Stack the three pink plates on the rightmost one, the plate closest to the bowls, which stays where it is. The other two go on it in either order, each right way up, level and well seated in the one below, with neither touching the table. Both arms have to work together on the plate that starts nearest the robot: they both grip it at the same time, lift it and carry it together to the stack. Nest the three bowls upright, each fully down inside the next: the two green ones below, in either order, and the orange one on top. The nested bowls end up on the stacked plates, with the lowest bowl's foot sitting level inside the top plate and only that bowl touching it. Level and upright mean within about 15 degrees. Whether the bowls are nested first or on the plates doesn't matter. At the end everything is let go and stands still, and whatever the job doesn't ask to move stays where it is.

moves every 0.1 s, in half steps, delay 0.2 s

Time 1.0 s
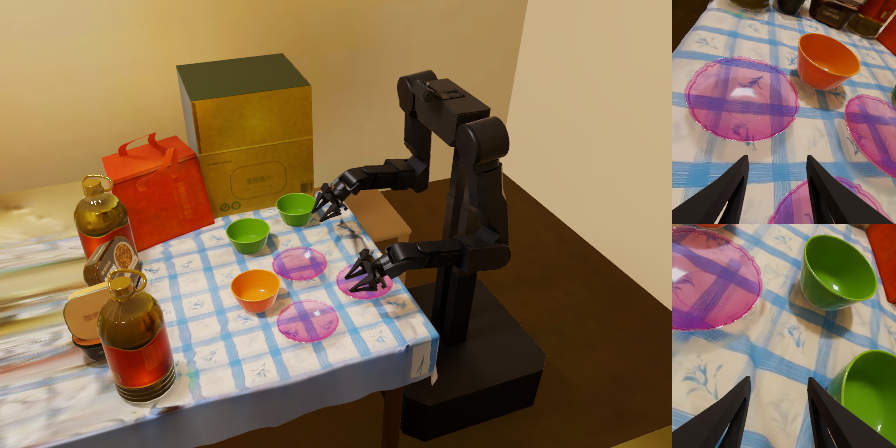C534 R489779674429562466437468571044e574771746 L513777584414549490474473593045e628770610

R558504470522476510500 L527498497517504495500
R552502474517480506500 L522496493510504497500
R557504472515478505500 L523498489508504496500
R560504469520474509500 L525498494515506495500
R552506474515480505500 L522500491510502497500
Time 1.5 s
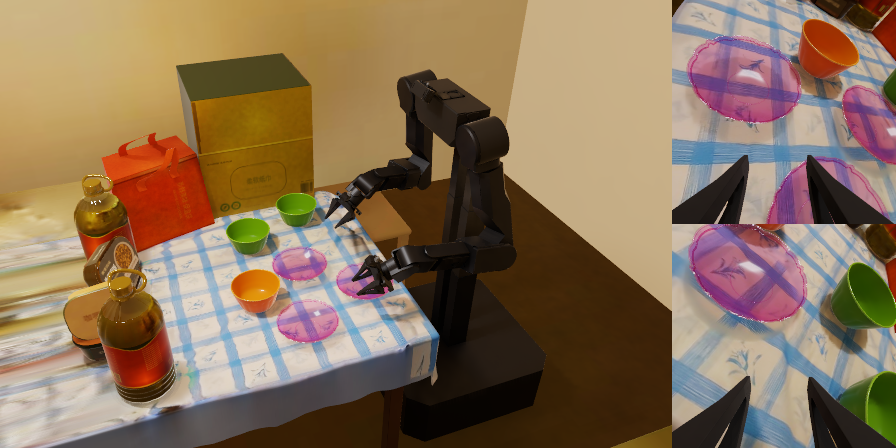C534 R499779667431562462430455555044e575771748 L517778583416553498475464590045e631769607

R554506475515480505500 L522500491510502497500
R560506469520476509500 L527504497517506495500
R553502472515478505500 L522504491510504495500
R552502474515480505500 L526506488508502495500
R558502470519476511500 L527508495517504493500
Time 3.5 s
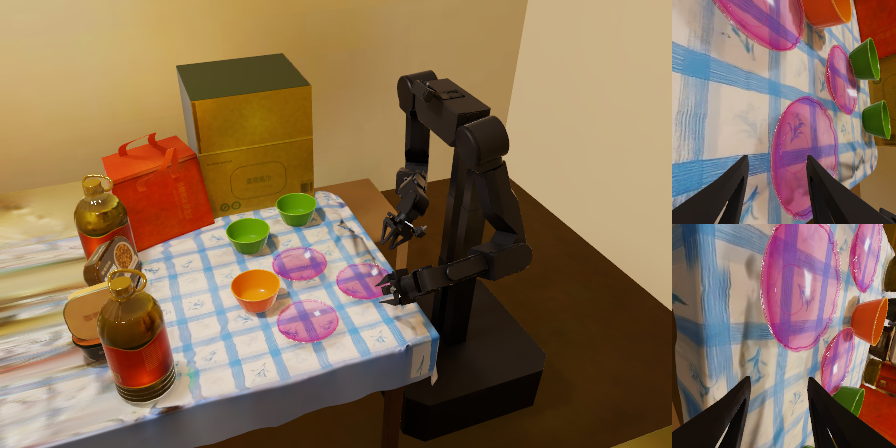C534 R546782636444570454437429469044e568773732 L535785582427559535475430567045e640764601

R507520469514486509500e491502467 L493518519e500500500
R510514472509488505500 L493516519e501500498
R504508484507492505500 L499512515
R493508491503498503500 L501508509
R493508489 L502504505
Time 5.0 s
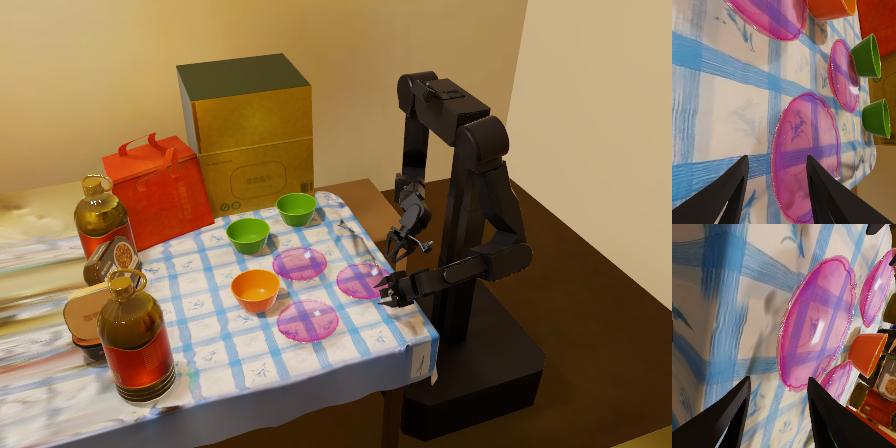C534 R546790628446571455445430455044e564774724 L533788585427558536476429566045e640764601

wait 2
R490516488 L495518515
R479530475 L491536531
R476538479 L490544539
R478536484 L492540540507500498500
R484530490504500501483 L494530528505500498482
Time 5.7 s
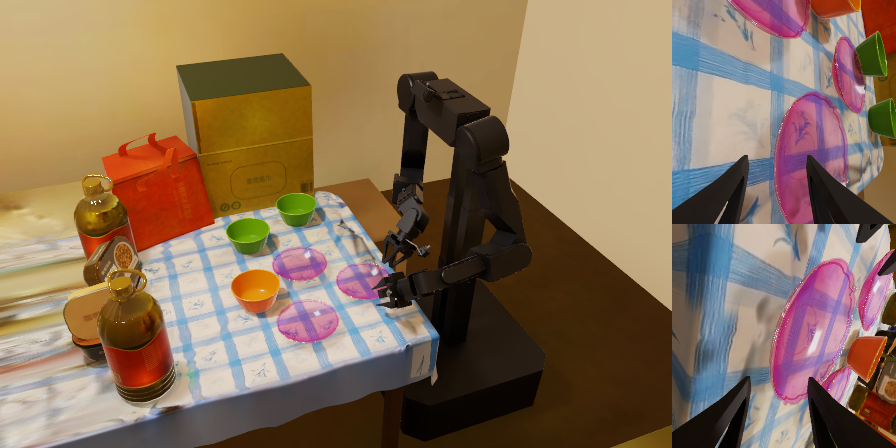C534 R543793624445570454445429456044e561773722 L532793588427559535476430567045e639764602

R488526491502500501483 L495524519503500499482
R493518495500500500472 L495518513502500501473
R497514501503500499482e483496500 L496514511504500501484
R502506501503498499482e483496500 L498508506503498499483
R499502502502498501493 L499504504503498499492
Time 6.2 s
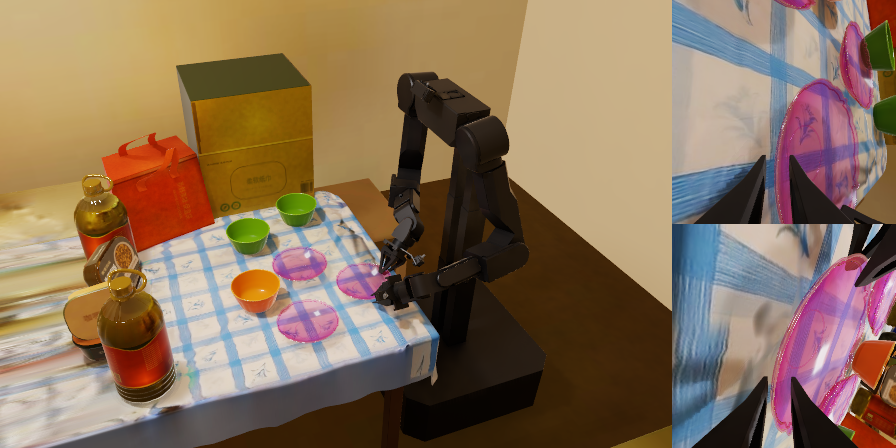C534 R540798622445570455445429456007e559773720 L531798592427559536476430567008e638765605

R501502504 L499500504
R500500506 L499498504
R500498506 L499496504
R501496504 L499492504
R488482510 L484478509
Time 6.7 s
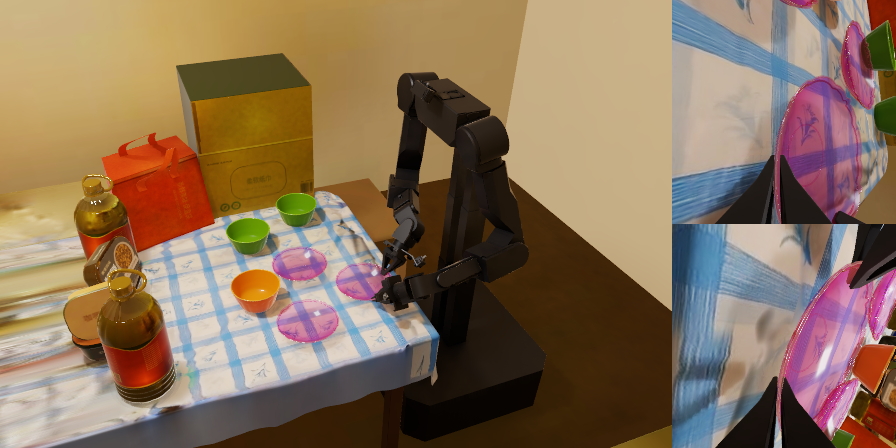C534 R541798621446571455446430454003e557772719 L531798592427559535476430567004e638766605

R473466516 L469464514
R443444522e457490519 L441440521498502506498
R422428527494502504498e444486520 L420422527497502508498
R412428526493502508498 L411422528498502512498
R422440527494504504498 L420434528498502510498
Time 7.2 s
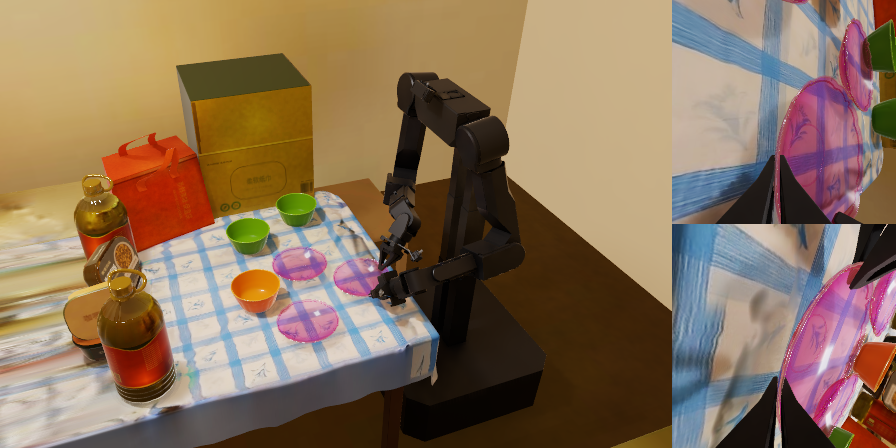C534 R534792625448573456445432452003e553771721 L525793595429561536472430565003e633768606

R435456526 L434454525
R429460525495502502498 L428458527498502506498
R424464528495502502498 L424462528498502506498
R424468528496502505498 L426468529500502506498
R425480530 L426480529
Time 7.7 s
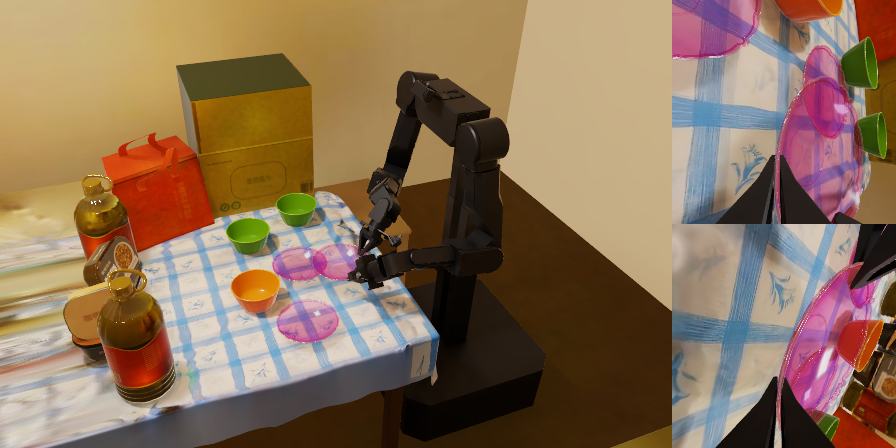C534 R520784631447572455445431453003e543769726 L511785601428560535473430566003e619771607

R423490532 L425490530
R425492530 L428496529
R425498530 L426502529
R430506528 L431506526
R435506528 L439510527
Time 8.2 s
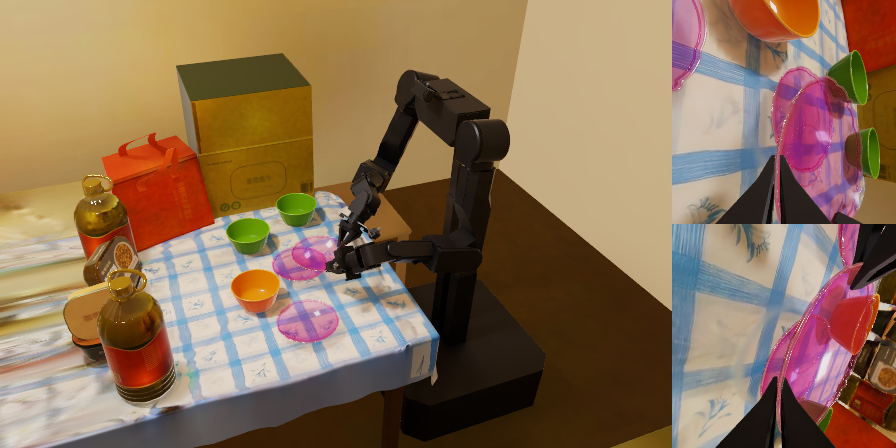C534 R503782637447571454446430454003e533764733 L493782608427559535475429566003e603772609

R452502521 L455506518
R460506515 L464508512
R466508513 L469510510
R468508512 L471512511
R473504511 L474508508
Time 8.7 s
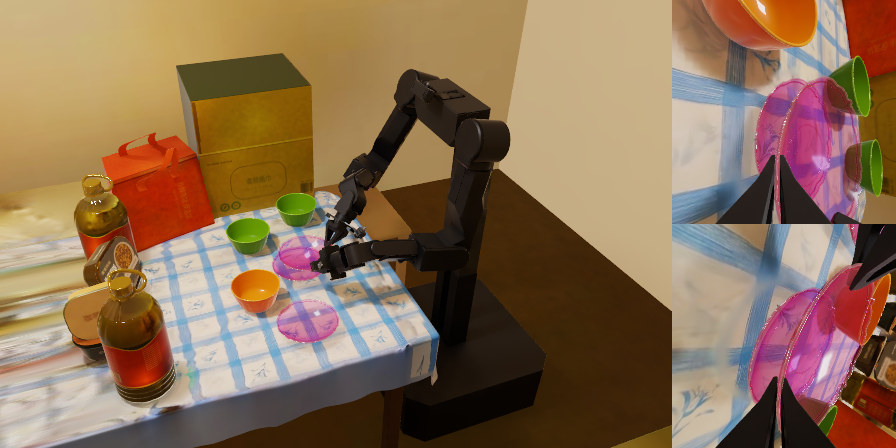C534 R494786641447572454445430454003e528760738 L484786612428559536474429565003e594771610

R476502508 L478506507
R476502508 L479504505e483494488
R476502506 L479502505e484494486
R478500507 L482502504
R482500504 L483502505
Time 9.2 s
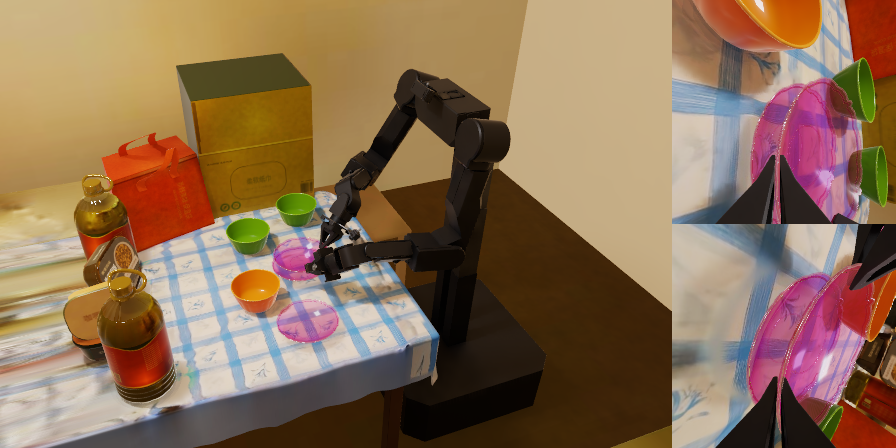C534 R490789643447572455445430454003e527759740 L480789614427559535474429566003e591771610

R487496502 L489500502
R489492502 L492496499
R491490501 L492494497
R491490501 L492492497
R491490501 L492492497
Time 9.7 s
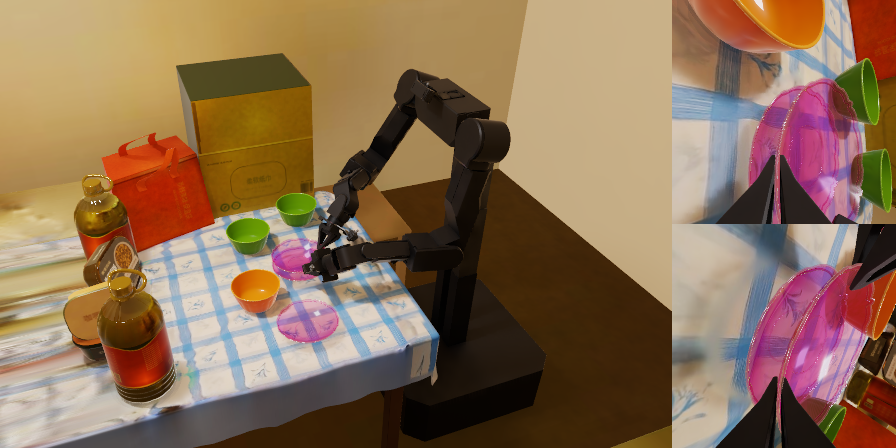C534 R489790644447572455445430454003e526758740 L479790614427559535474430566003e590770610

R491492501 L494492500
R494494500 L496494501
R497496501
R497496501
R497496501
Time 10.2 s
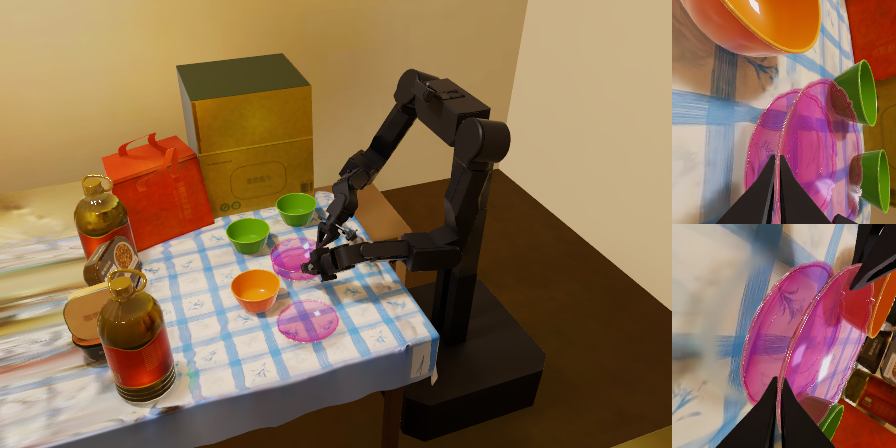C534 R488789644446571455446430454003e526758741 L477789614427559535475429566003e589770609

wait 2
R498512499497502501498 L500510500498500499498
R497526497494502500498 L498522499494500500498
R503534499 L504532501
R511538504 L507534505
R513532505503500497514 L509528503499502496514
R514526503503500497511 L509524503499502496511
R523516506502500494508 L513512492497500497508
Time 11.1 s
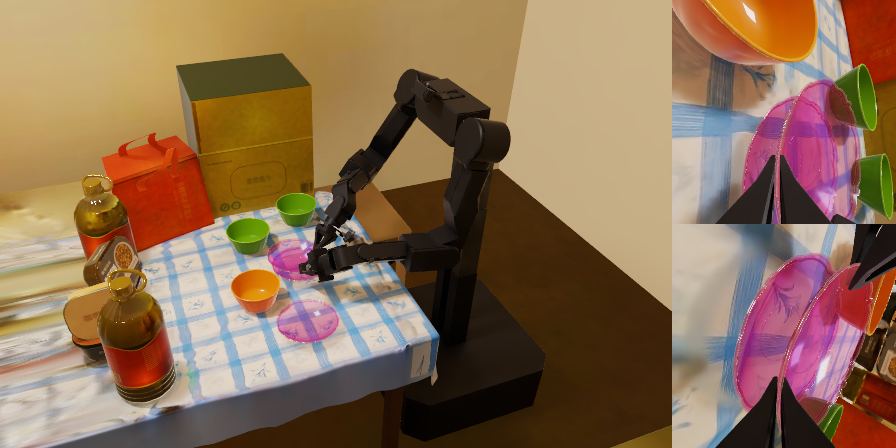C534 R485791644444568452447427457003e526758742 L475790614426557534476429567004e588770609

R531508513502498494500 L516498474
R539498516 L517488464
R545496523502500494500 L518480456
R540498538498506489535 L525470441500492500533
R532494546493510485535 L531462426501488498533
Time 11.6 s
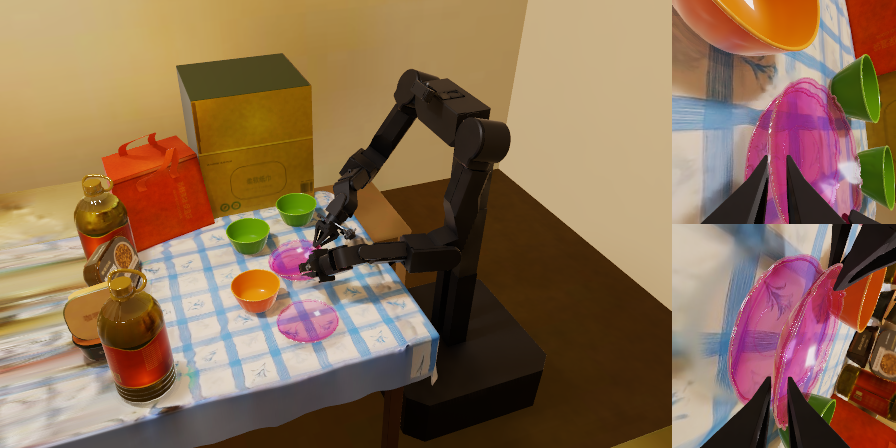C534 R487786645442566452448425458012e527758744 L477789614428559537477430568013e589769607

R521504537497508490522 L523472442497490501520
R516510531493508489500 L527482444500490500500
R518510532489512483500 L537488439504486495500
R516512544490516481500 L544484418502482494500
R512512543491516484500 L548488413502484494500
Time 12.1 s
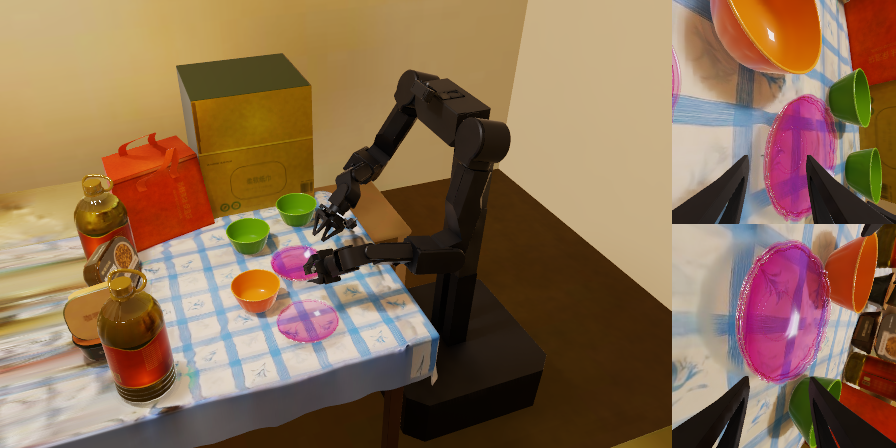C534 R488782652443566451440426470047e532759749 L482783603428560535471429564045e592769603

R512510538489516483500 L546494419502484494500
R512510538489516483500 L546498421502482494500
R512510543489516483500 L547500421505484493500
R512512543489516483500 L549502418505484493500
R510510542489516483500 L548504415502482494500
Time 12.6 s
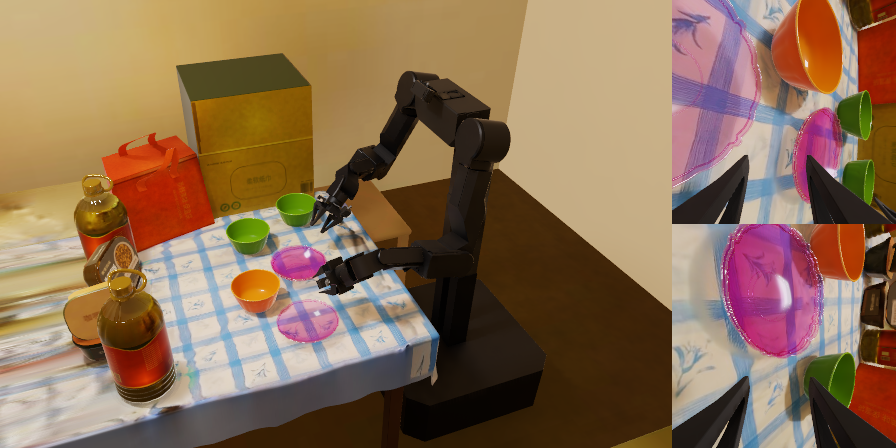C534 R486779659443565451430429487047e538760755 L490781588428562530461427557045e596768598

R511512540489516483500 L549506418503482492500
R509510539489516483500 L551508423503484491500e536488464
R511512540489516483500 L550506420503484492500e538484460
R509510539491516484500 L553510413502484490500
R513512541489516483500 L551512418503482491500
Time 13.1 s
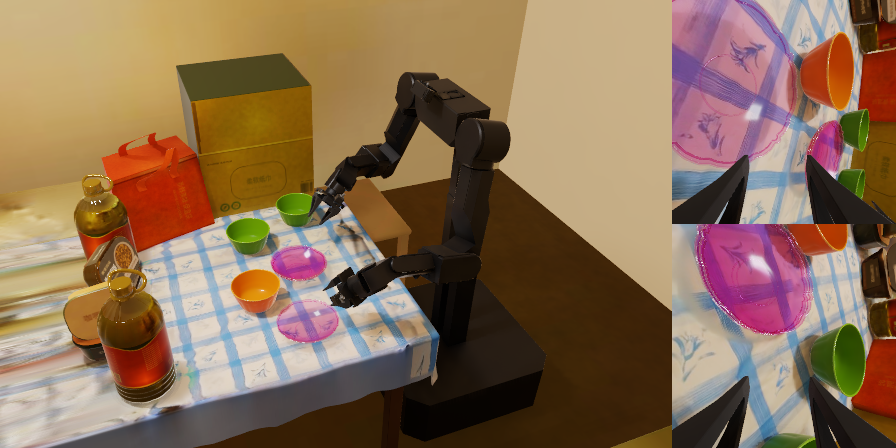C534 R484776667442564450423436508047e545761759 L498780572428564526453426548045e601766592

R510510538488514485500 L546512425503484491500
R516518527496508488500 L535510449502490494500
R511516527494510487500 L525522454502488494500e519488477
R512512532489512483500 L517532459505486493500e514488479
R512516536491514484500 L520538456502488488500
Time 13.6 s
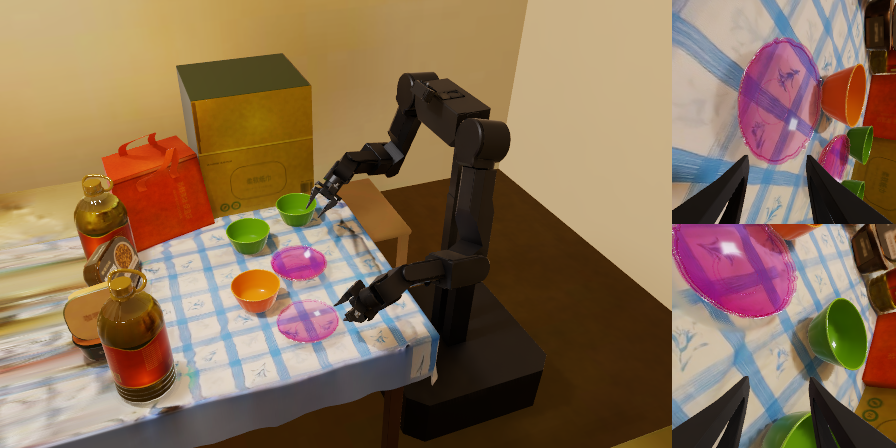C534 R482773675440563450420445525047e551762762 L505780557427565522445426539045e605763586

R514518526496508488500 L513526471503492492500
R516518521496506488500 L504518484499494496500
R514518520496506488500 L499512491
R513520522496508488500 L495510496
R516520521496506488500 L492510497
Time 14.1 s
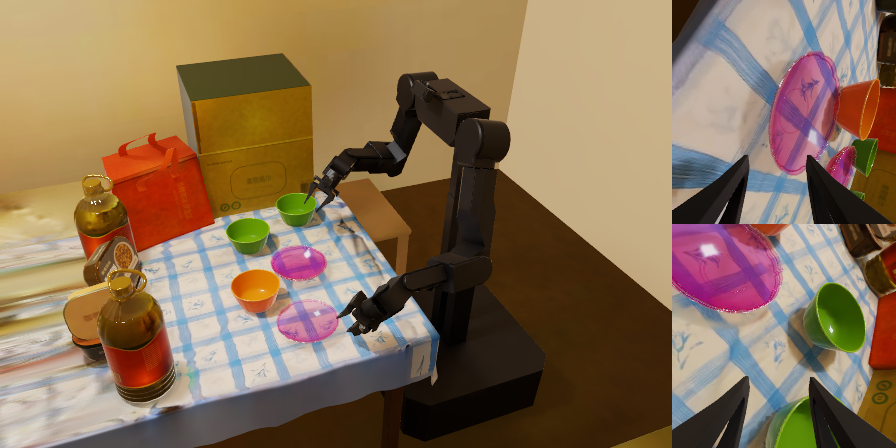C534 R481771680440563451420452536047e554762764 L507786553430569520439429535045e606762584

R517518519496506488500 L491510497
R517520519497506490500 L491508497
R515520516497504490500 L491506497
R520522509499502491500 L494502498
R518522504503500492500 L494500500
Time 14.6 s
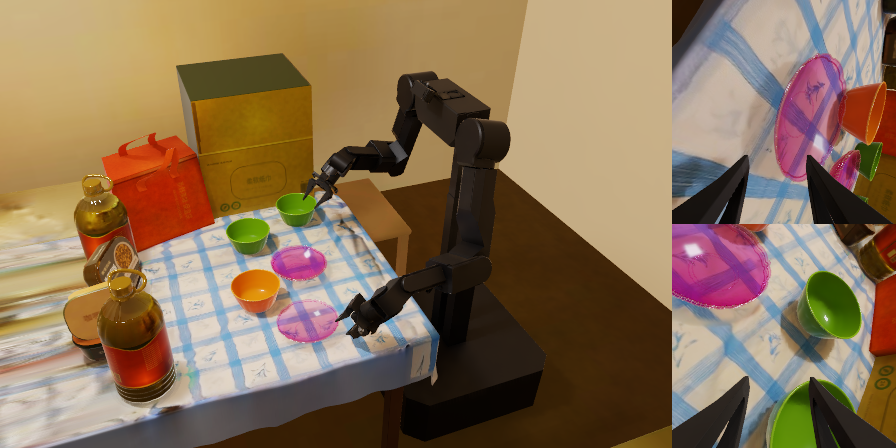C534 R480770684439563452421457544047e556762765 L507789552431570519438430535045e606762583

R520524503503498492500 L496498501
R519522500500498494500 L496498501
R518522502500498494500 L494498500
R520524503503498492500 L494498500
R514518503502500494500 L496498499
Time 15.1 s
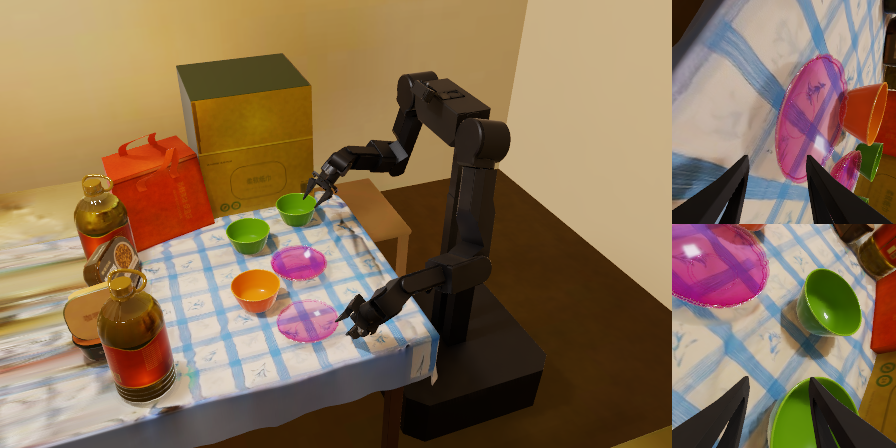C534 R480771684439563452421458545047e557762765 L506789552431570519438430535045e605762583

R507510498
R504506499
R504506501
R503504499
hold
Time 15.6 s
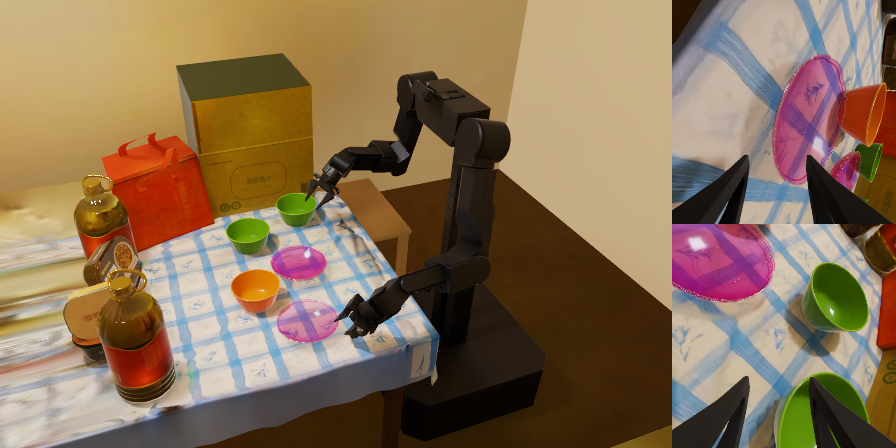C534 R482772685440565452420459544047e559762766 L506789553431570518438429535045e604762584

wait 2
R497494520492510493500 L485516505
R492488540481520487500 L470532513
R487508548479526486500 L468540518
R487528536479526486500 L475540523
R491546518487516489500 L484532514503502499483
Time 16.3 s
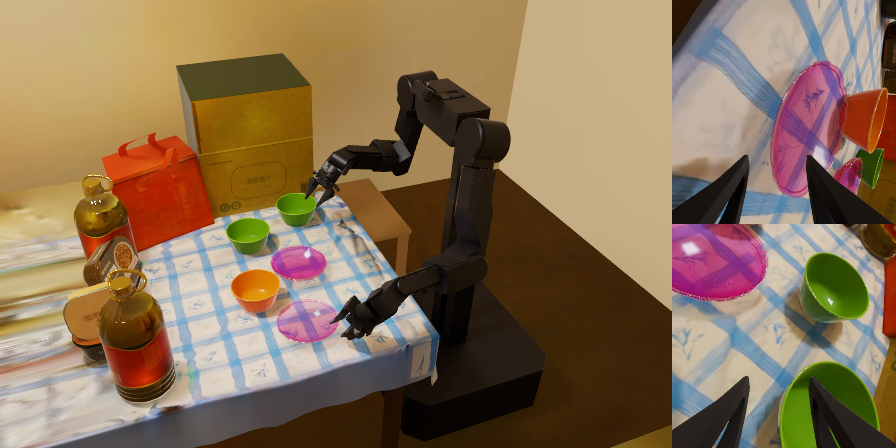C534 R481772691440564452423470556047e562762766 L501793554430569517439429535045e602763585

R491556512498506493500 L488526509503500499483
R495536509 L494520504501500498473
R498518506 L495514507501502498483
R500504500 L499508504501500498483
L500504500500500500493
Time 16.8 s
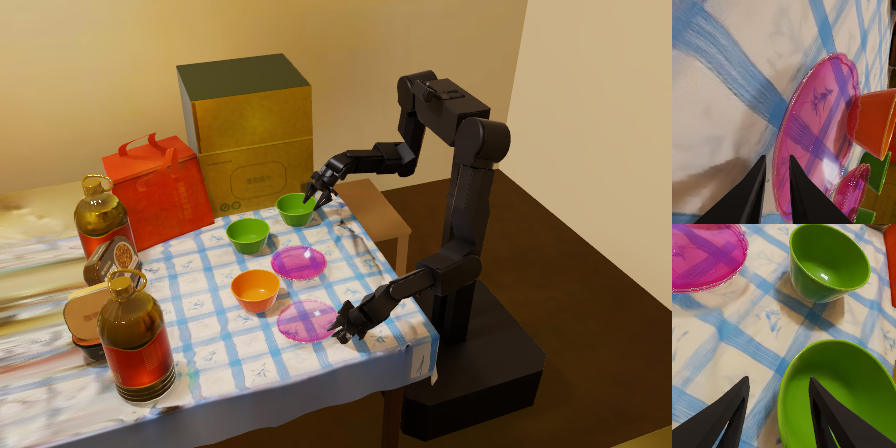C534 R479779693440564452426478563047e566763766 L499798556430569518438429535007e599763586

hold
L503500499
L503498499
L503496499
L501470498
L501446498
L494420506497506503498
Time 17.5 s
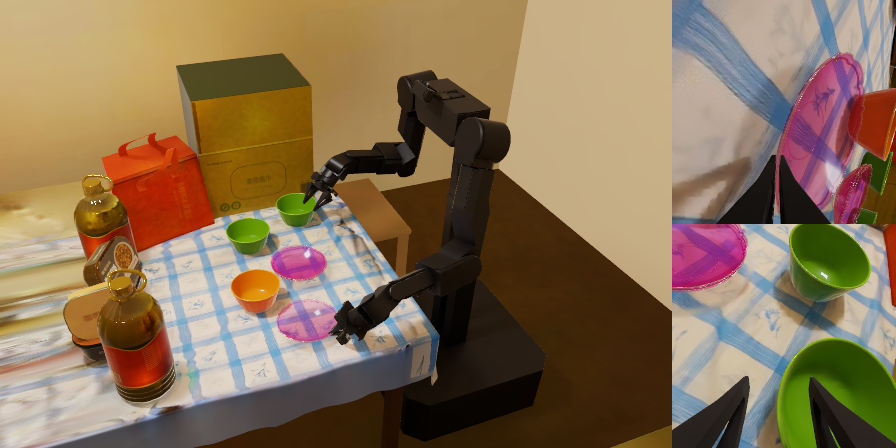C534 R479780693440565453426477563047e566763766 L499798556431570518438429534003e599763586

L488410515494508504498
L485412518492508505498
L483428536492508505498
L484446551495510502498
L486456563497510503498
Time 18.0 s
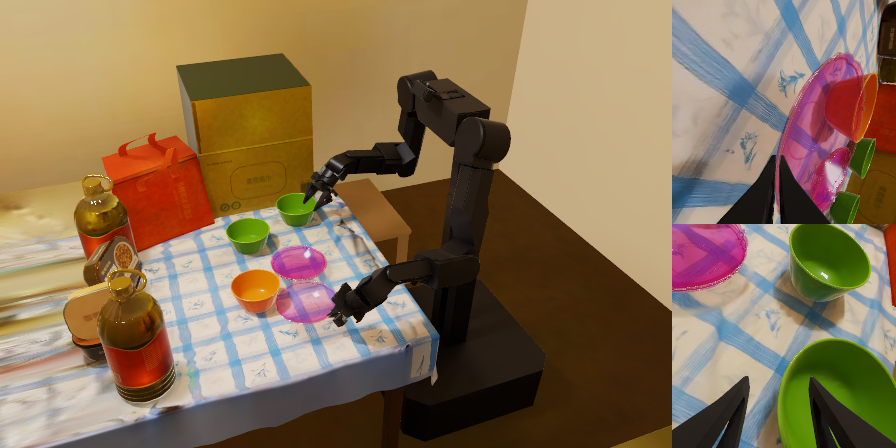C534 R479780693440565453426477563047e567763766 L497783562432571521438430536003e597763586

L482468568494510504498
L479478582497510503498e491506514
L483490581499510502498e491504512
L487490578499512502498
L489494579500510500498
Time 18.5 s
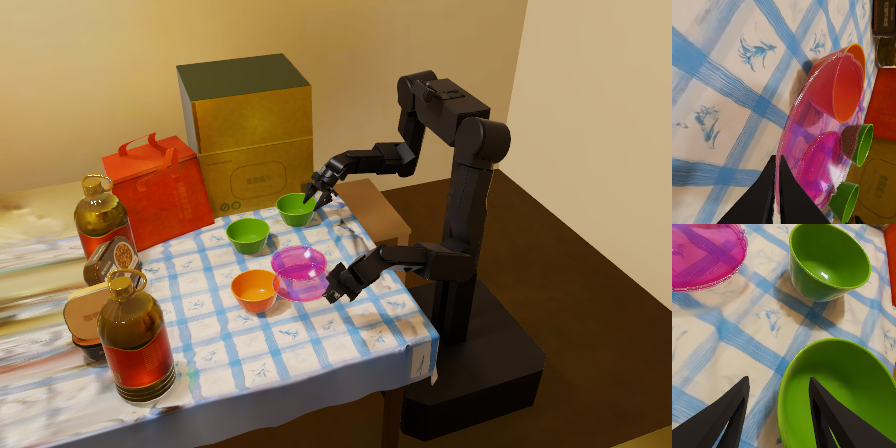C534 R479780693440565453426477563047e567763766 L493778577434572524440432542003e594764589

L487496583498510499498
L489498583499510502498
L490498581499510502498
L491500578500510500498
L489508579500510500498
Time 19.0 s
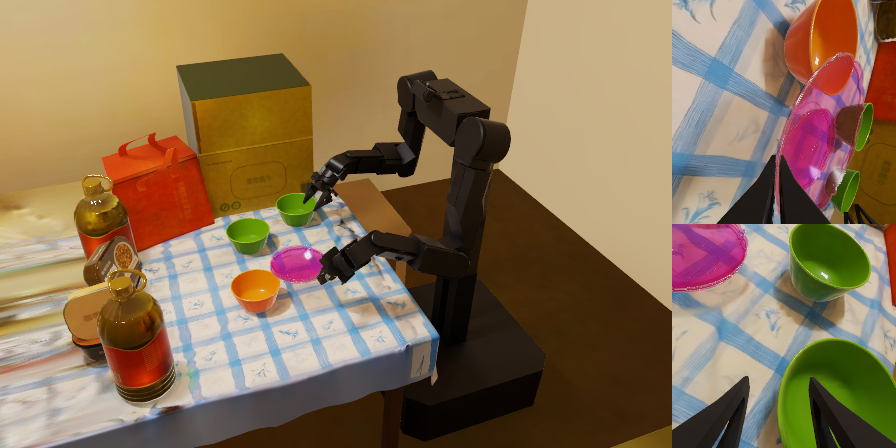C534 R479780693440565453426477563047e567763766 L489777595436572527443432546003e590765594

L491514573500508500498
L495516568500508500498
L498516548501506498498
L502526535
L505532527499504497498
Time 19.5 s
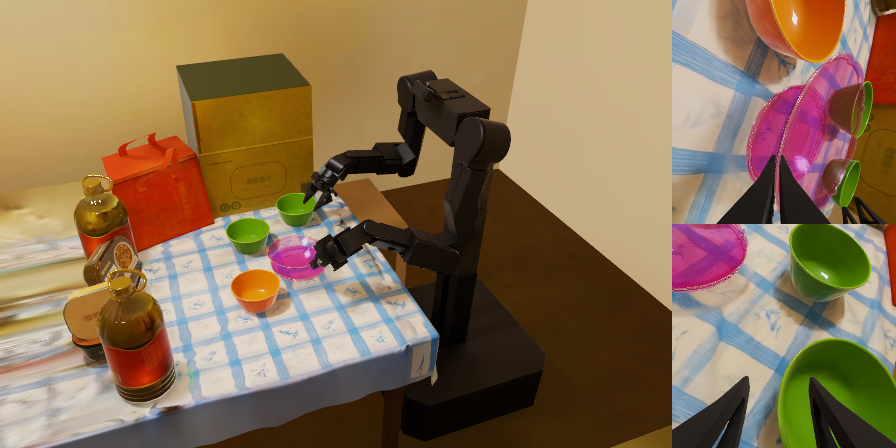C534 R479780693440565453426477563047e567763766 L485777611437571531447431550003e586767601

L507536528499504496498e510504508
L509536527502504494498
L510530520502504494498
L510528519504502495498
L511526523
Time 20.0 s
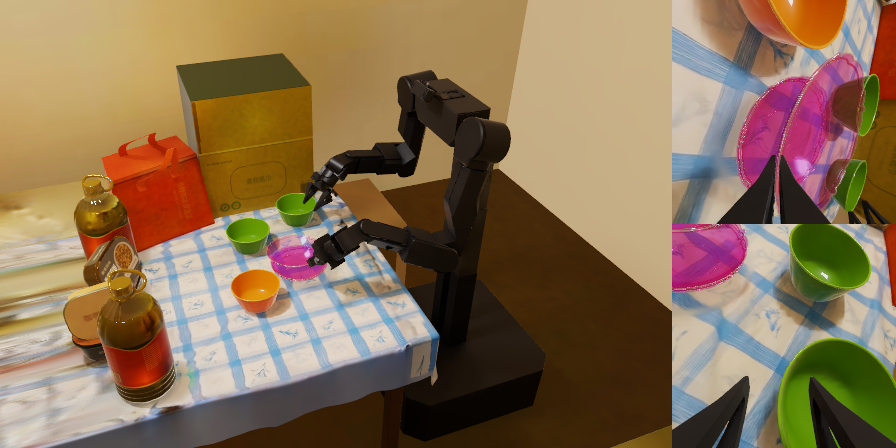C534 R479780693440565453426477563047e567763766 L484781614438572530447433552003e585767603

L510528525503504497498
L511528523503504497498
L513524517504502495498
L514518516504502495498
L512516513
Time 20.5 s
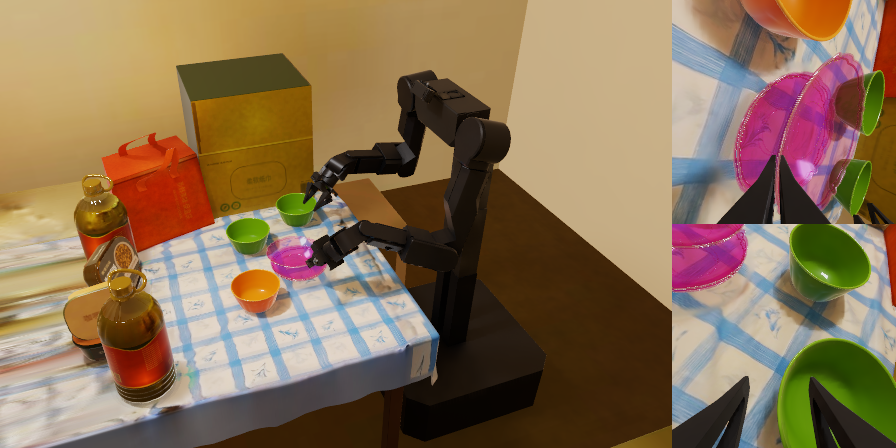C534 R479780693440565453426477563047e567763766 L483784617438572530448433553003e585768604

L511514510
L511514510
L511514510
L510512508
L505508504
L501502503
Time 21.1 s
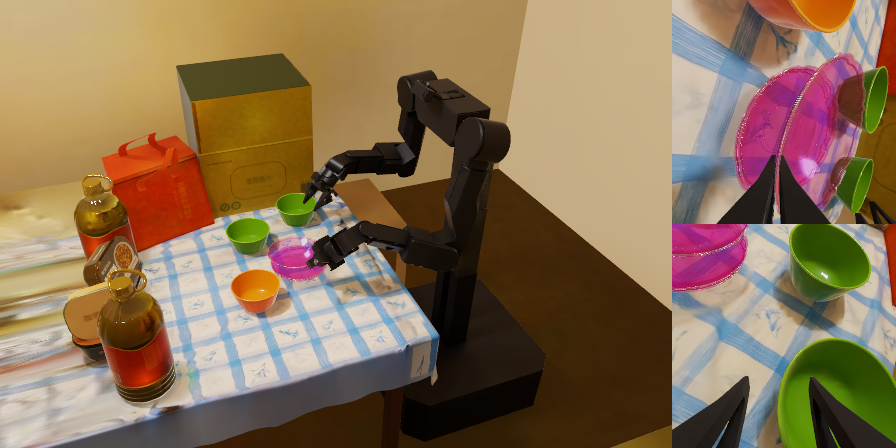C534 R479780693440565453426477563047e567763766 L484785618439573531447433553003e586768604

hold
hold
R496520505 L504516506
R490540509 L505532510501500496498
R493554512 L507538509502500494498
R495554513 L503530503
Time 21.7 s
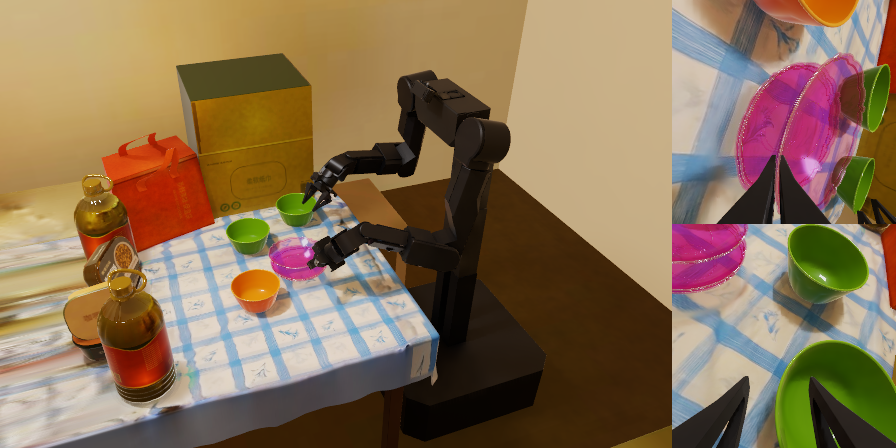C534 R478782694439563452426477563047e567763766 L485788619440573532447433552003e587768605

R497540509501500498483 L500512500493496495514
R497532508501500498483 L500502500486494493511
R501522503501500498471 L492490504474494490517
R504516501501500498482 L488480504465494490509
R504508499501498498480 L479468505462496493513
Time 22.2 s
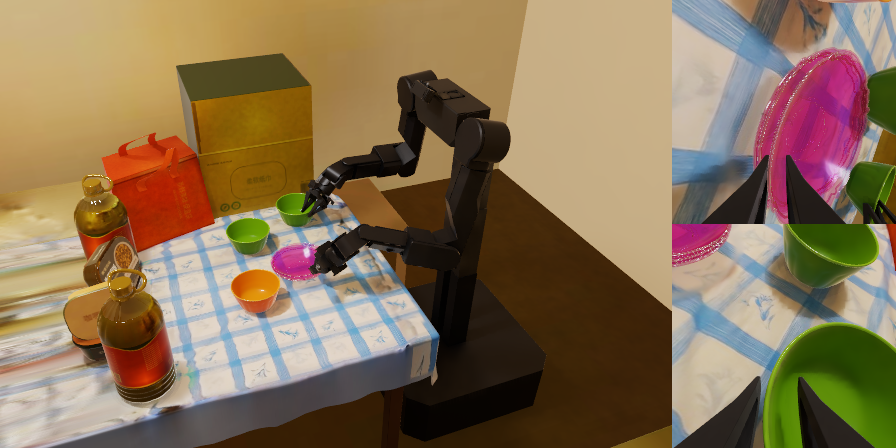C534 R476790696439564453427477564020e567763766 L488795620446581523439443555016e585768606

R504506499501498498490 L478464501462496493509
R504504499501500498492 L482470498462496493513
R504502499501500498492 L481470500460498492508
R505498498500498500492 L481474500469498493508
R505496498 L479474499476500496505
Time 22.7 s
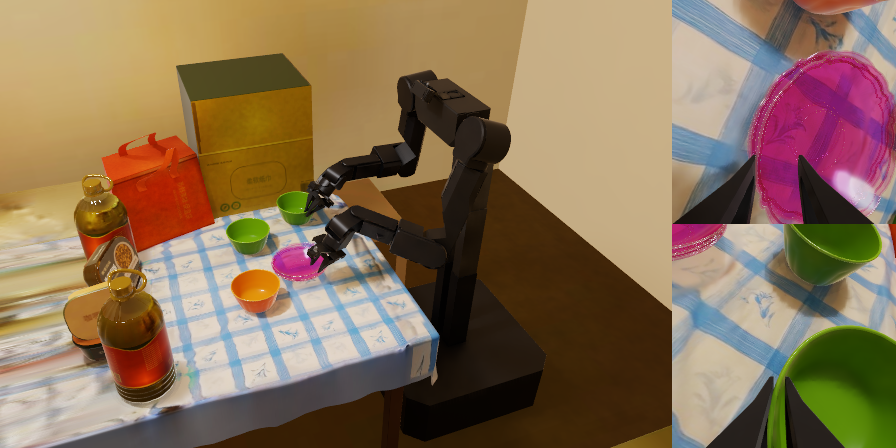C534 R476791696439564453427477564009e567763766 L487791621454589496431468565034e576765605

R506478479 L476462472483500500511
R509462458 L468446454490504505509
R508444437496492501492 L456442429490502511505
R504428425494488506492 L449452411486502514500
R489414430494490511492 L453464411490502511500
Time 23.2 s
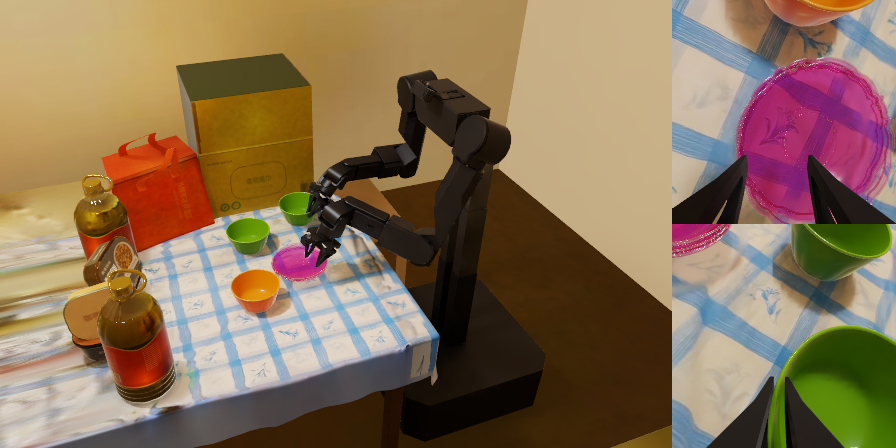C534 R480790692443568454425479563008e566764763 L481783620456588485433478571047e566759602

R493418425495490509492 L452468410490500511500
R498428423495488509492 L452470408490500511500
R501432420493488508492 L452472408490500509500
R498448446495492507492 L471478428492498505500
R497454444495492507492 L469478427492498505500
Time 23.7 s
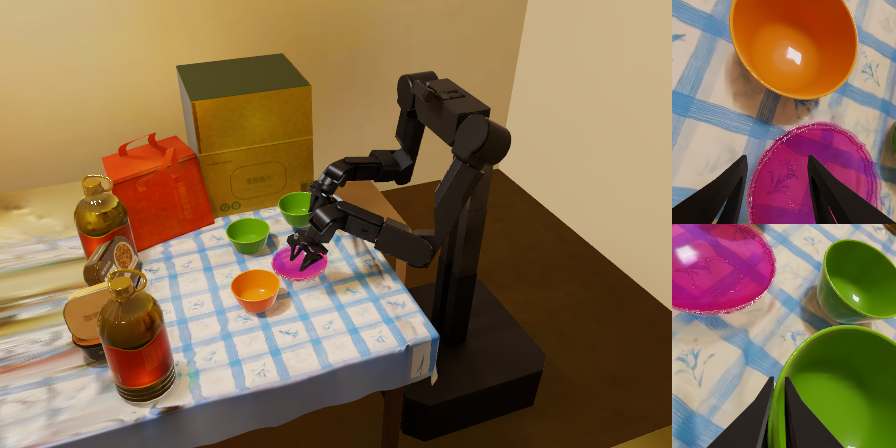C534 R481779676446567450420478557008e560767754 L470779607447583484441476577047e564755596

R498460435498492506492 L459476426492502510500
R501454415494488506492 L452472408490500511500
R496462441494492506492 L471474421491496507500
R495476449498494506492 L471480426492496504500
R498486440501492503492 L459478426493502508500
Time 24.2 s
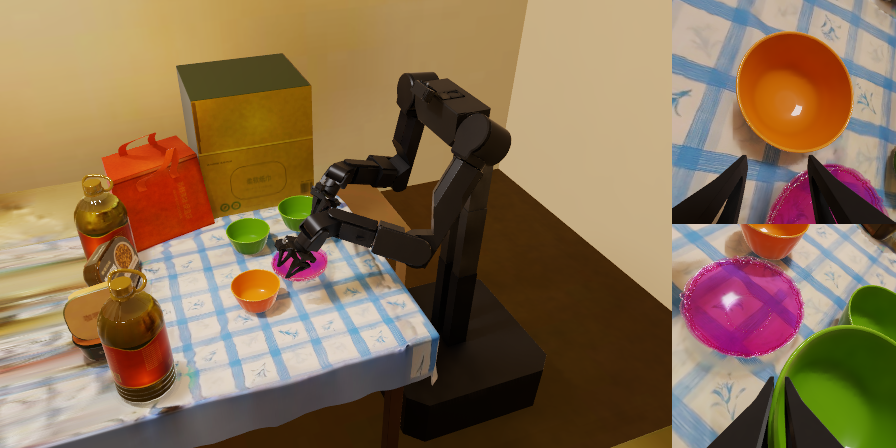C534 R483773663449565444417479552008e556769745 L462776597441579483445476580047e562752591

R503478414497488503492 L450472408490500509500
R496474441496492505492 L472476420492496505500
R496480447497494503492 L478494432494496504500
R497486437499494504492 L470506442493500508500
R502482418499490504492 L465510432493500508500
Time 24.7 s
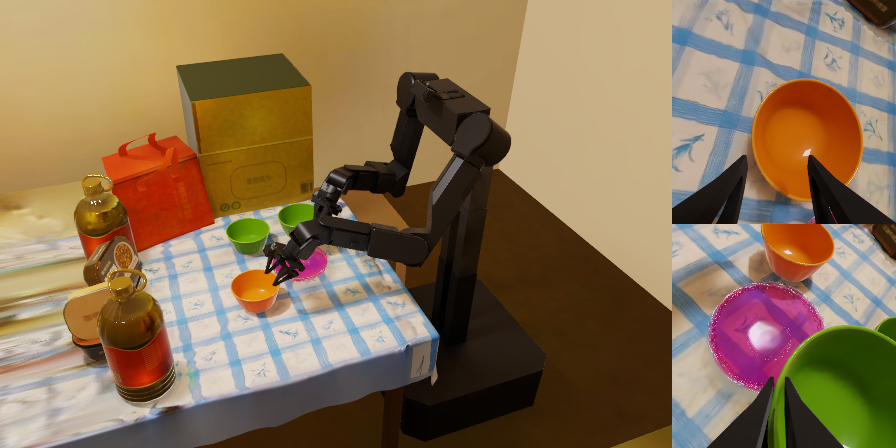C534 R485773650452566442414479546008e551770734 L453775587436575483451476584047e558747587

R500478441497492503492 L479500448496498505500
R493486449499494504492 L493502461496494501500
R495494443499492504492 L494506475
R500492430497490503492 L494512481
R498486442498494506492 L496508482
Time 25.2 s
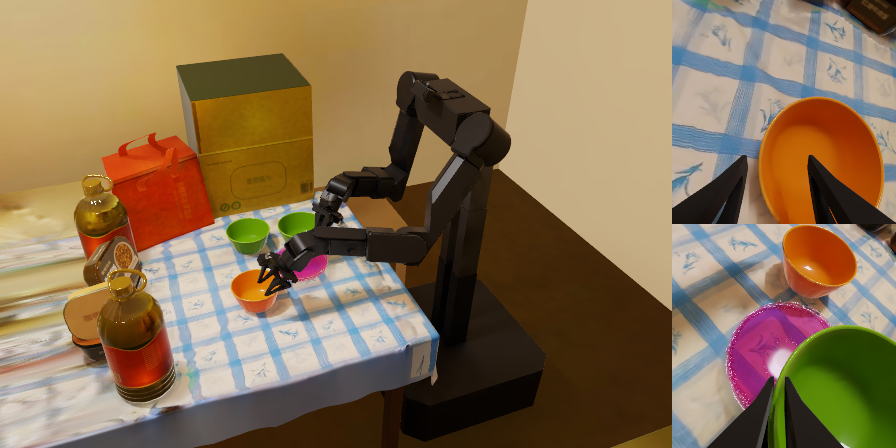C534 R487774635457566439411479541008e548770726 L449780580433572482452477585047e557746587

R494498464499496504492e468490488 L498498482
R494506475499494504492e470490502 L496492488
R493510483501494504492 L496488488
R485508495 L496488488
R488502493501498504492 L495488490
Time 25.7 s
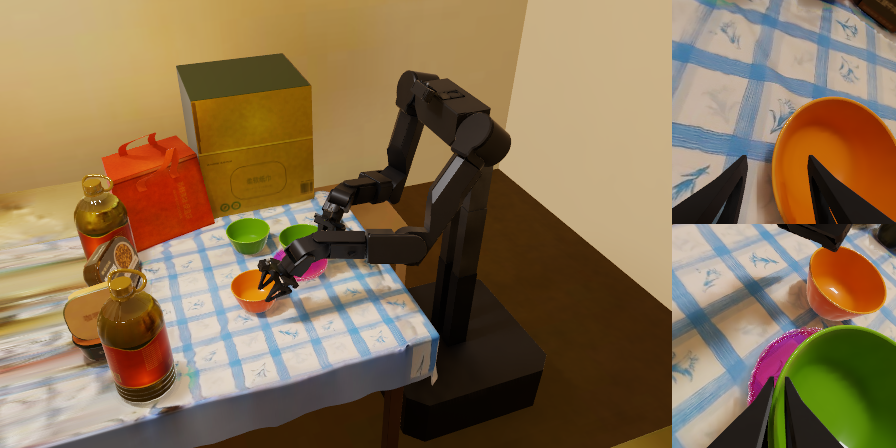C534 R489777625460565435409480536008e545769721 L449782579434572480451479585047e557746587

R488500493 L495488490
R488498493501498504492e472490507 L495488490
R488498491e470490506 L495490490
R485496495501496504492 L496490492
R484492498 L498494495
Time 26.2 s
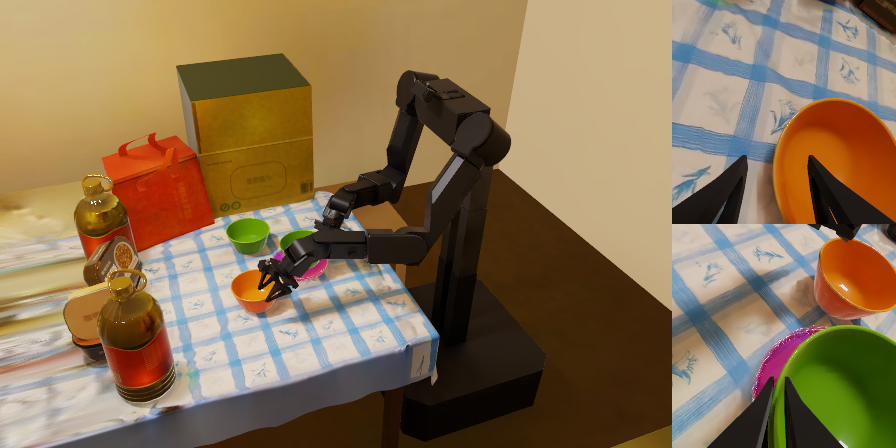C534 R489781623460565436409479535008e544769721 L449782578434572480451478584047e557746587

R483486500 L499498496
R483482500 L499498496
R485482501498500506492
R485482501
R485484501
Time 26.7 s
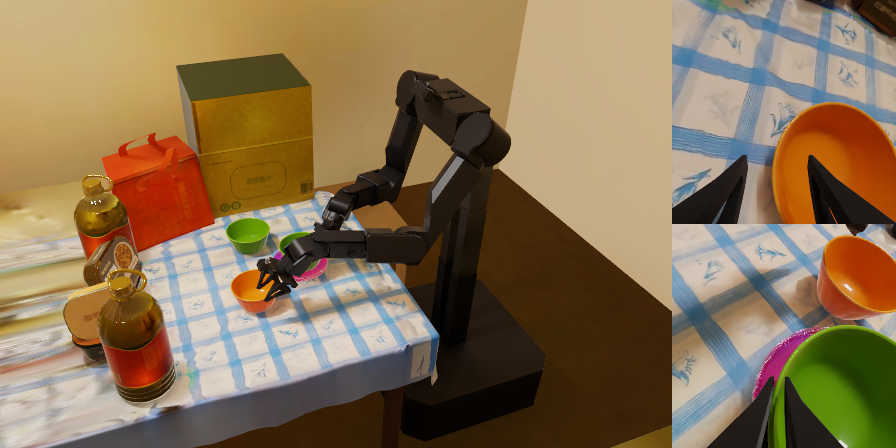C534 R489782622461565435408480535008e542768721 L449781578433572480451478584047e557745586

R487488502
R493492502
hold
hold
hold
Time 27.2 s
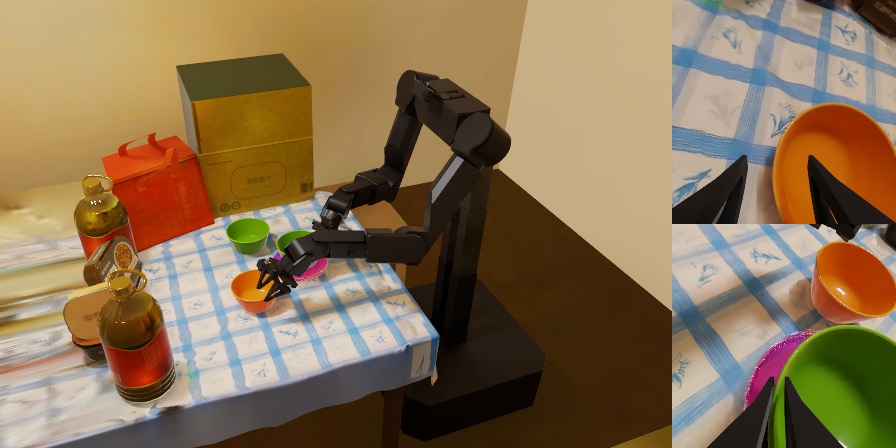C534 R487780623460565435409478535008e541768721 L449781578433572480451478584047e557745586

hold
R502506494501500496492
R503516491503500492492
R502518490502500494492
R503520492
R505512493
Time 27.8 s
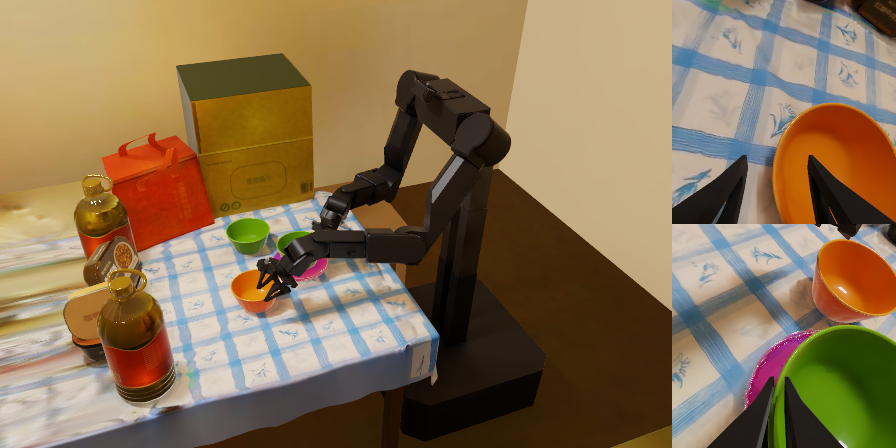C534 R487782623461566436408479534008e541768721 L449781578433572480451478584047e557745586

R505508493e492496499
R505508493501500498527e491496501
R504508495502498501527
R500482500502500501522
R507462498
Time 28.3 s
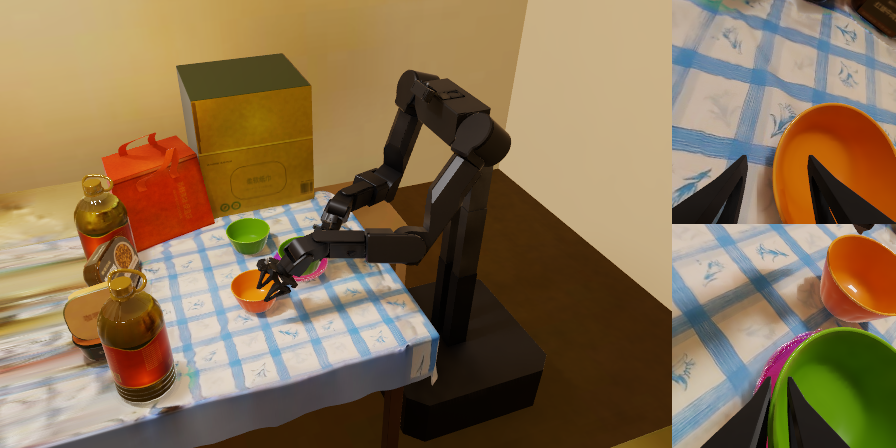C534 R488783621462566435408480534030e540767721 L449781578433572480451478584047e557745586

R488442509496504499514
R466438524492510499514
R448462543492518497508
R442482554493522495500
R440498561496522494500
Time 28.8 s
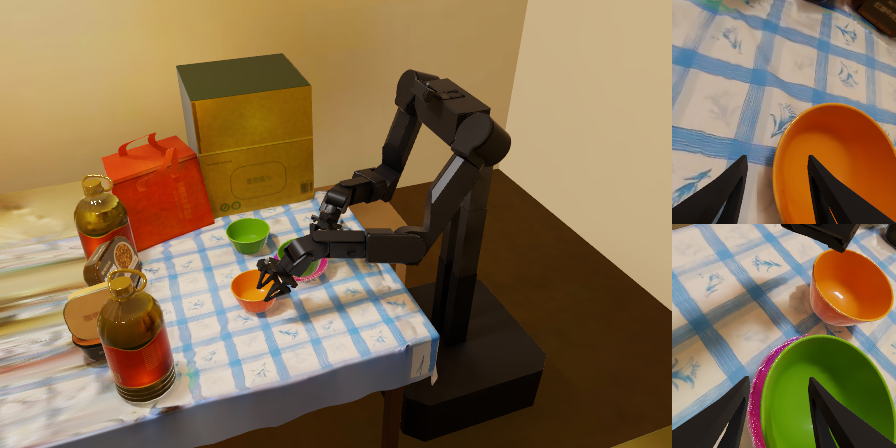C534 R486774623461566435409483537046e538767721 L449781578433572480451478584047e557745586

R462500541498514495500e494498521
R462500540498516495500
R451498546493518495500
R440496555491522495500
R454504545498516495500
